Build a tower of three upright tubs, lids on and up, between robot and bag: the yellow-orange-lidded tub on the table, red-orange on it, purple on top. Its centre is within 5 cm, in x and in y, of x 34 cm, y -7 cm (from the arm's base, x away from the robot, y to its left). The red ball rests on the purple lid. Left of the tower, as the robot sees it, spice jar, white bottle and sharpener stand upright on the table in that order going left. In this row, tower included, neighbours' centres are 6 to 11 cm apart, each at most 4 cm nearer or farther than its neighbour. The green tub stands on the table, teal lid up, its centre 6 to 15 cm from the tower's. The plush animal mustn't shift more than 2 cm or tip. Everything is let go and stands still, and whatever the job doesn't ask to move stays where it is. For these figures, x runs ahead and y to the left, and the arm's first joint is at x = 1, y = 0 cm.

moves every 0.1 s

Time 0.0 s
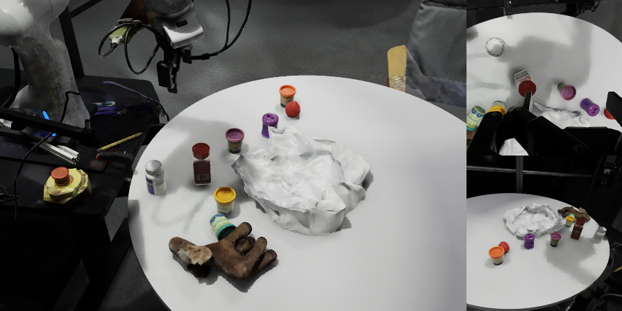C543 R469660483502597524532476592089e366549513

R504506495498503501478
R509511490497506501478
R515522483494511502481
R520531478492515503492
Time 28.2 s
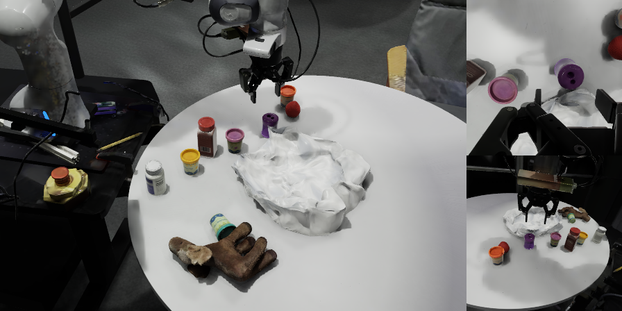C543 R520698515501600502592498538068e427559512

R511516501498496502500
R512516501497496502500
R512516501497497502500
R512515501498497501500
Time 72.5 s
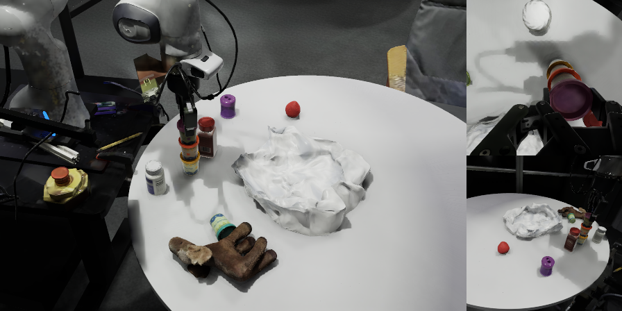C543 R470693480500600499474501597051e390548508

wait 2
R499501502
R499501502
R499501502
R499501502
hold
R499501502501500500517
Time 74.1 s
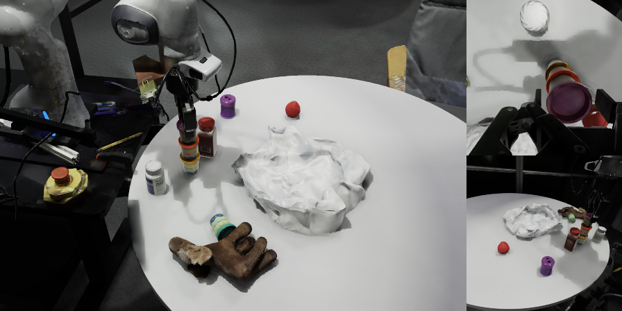C543 R470694480500600500474500597068e390548508

R502498500
R501499500
R500488499499499502500
R499478499499498503500
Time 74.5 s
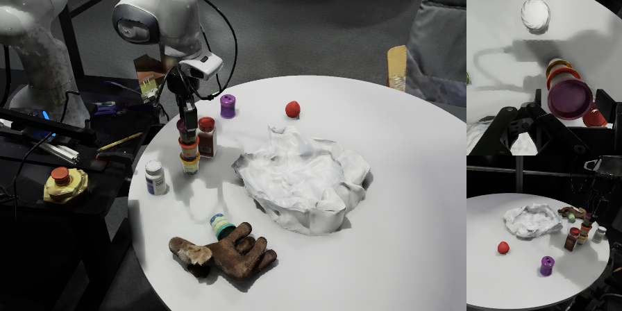C543 R471693480500600500474500597068e389548508

R489463491496492508500
R478451484493487513500
R468465476492485514500
R462484470491486514500
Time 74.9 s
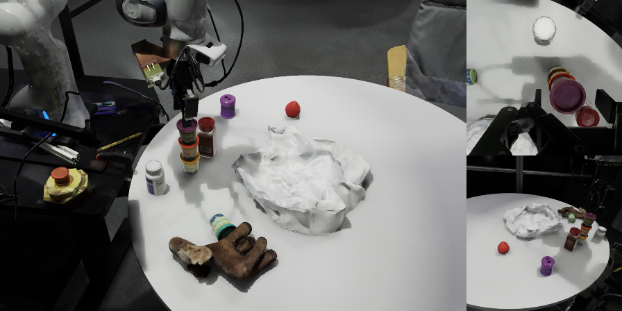C543 R467683477490599496463500593068e383547509

R457503466491487514500
R458517467492488514500
R462522471493489513500
R467523475493491512500
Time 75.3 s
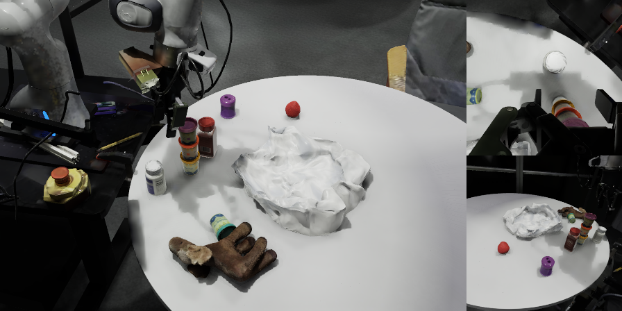C543 R457686469480597488453501588068e383547509

R473521478494492510500
R479517481495493508500
R485512485496495505500
R489511488496496504500
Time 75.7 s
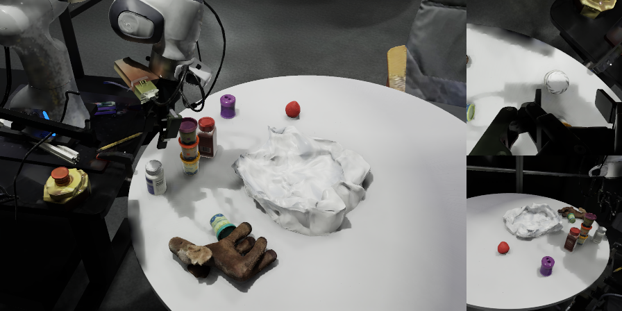C543 R451691466473595484448499585068e388548508

R492511489496496503500
R493512490496496503500
R493512491496496503500
R493512491496497503500
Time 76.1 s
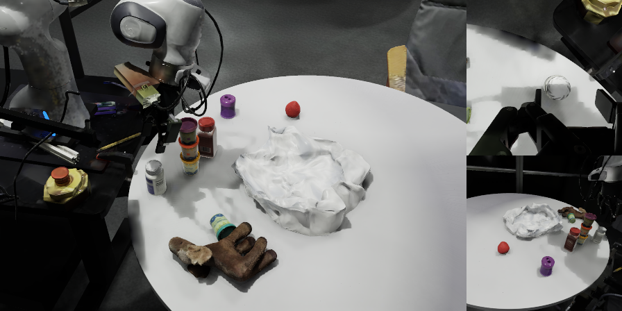C543 R450693465471594482444499583068e390548507

R494512491496497503500
R495510491496498502500
R496507492496499501500
R498504493497500501500
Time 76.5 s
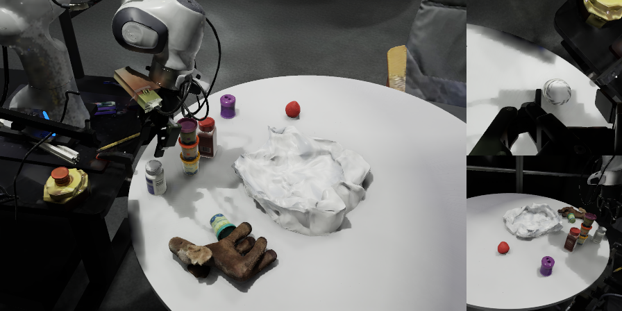C543 R449696464469593481442498582068e393548506

R498502493497500500500
R499502493497501500500
R499501493496501500500
R499501494497501500500
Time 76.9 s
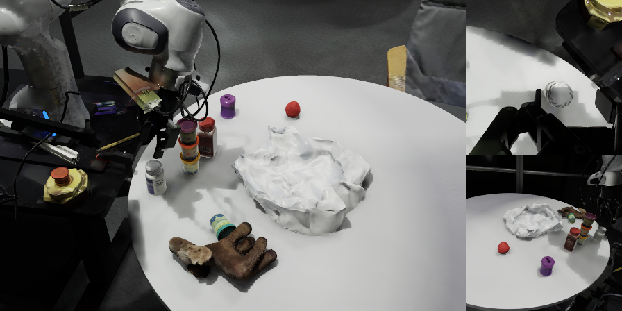C543 R449696463469593480443499582068e393548506

R500501497
R500501498
hold
hold
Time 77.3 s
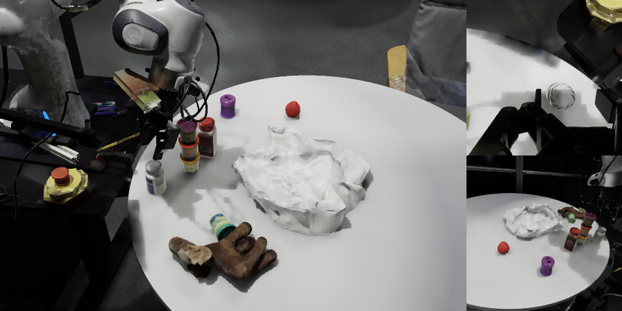C543 R448696463469593479443500582068e394548506

hold
hold
R501506501501499498500
R502513501503499496500
R501526502505500494500
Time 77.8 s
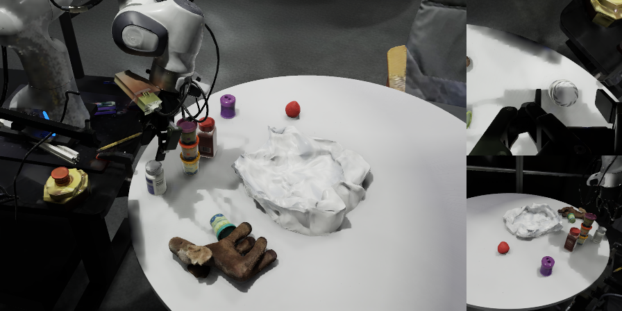C543 R450698463472594479443501582068e396548505

R498535502506500494500
R495537502506500495500
R494535501504499497500
R495529500
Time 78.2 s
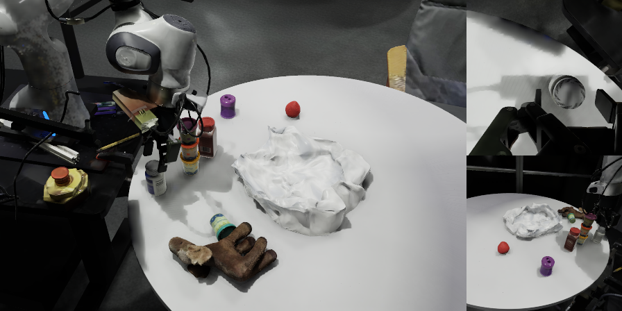C543 R450708463477596483443501582068e403550501

R496523500
R497518500
R499514499
R500511497
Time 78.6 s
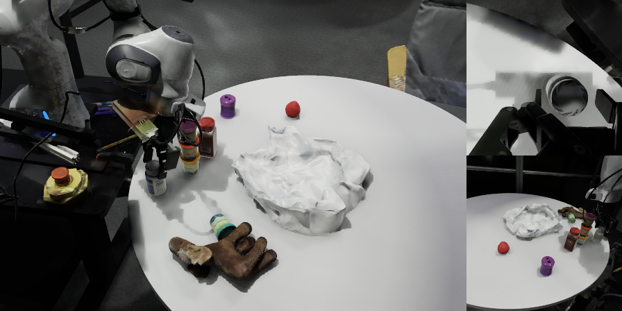C543 R450713464478596484442500582068e409552499

R500510496
R499509496
R499510496
R499508497
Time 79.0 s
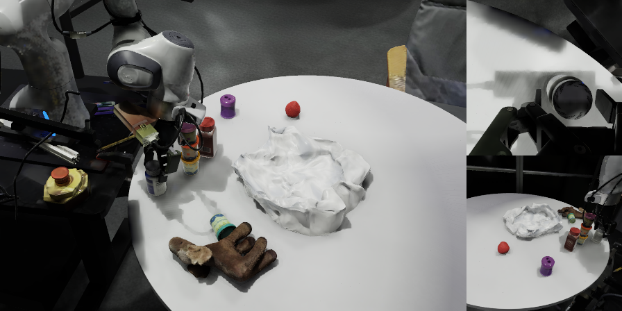C543 R450716464478596484442500582068e412554497

R499505497500501500489
R499502496500501500489
R499500496500500500492
R499499497
